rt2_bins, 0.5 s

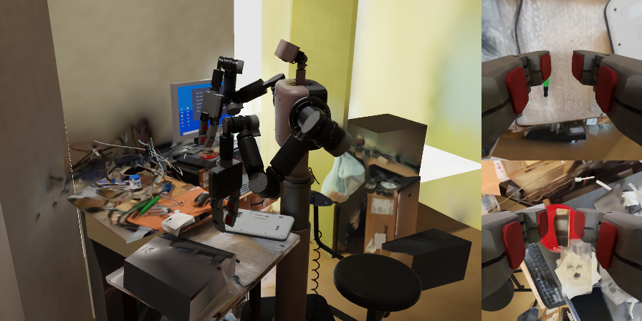R 401 -317 244, 21 10 -97, 41 -91 -1, 44. L 343 285 100, 3 -7 -100, -74 -67 3, 36. Camera 440 1775 919, -10 -93 -34, -99 10 0

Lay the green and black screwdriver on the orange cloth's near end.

0 128 128 128 128 128 128 145 123 149 118 133 131 125 169
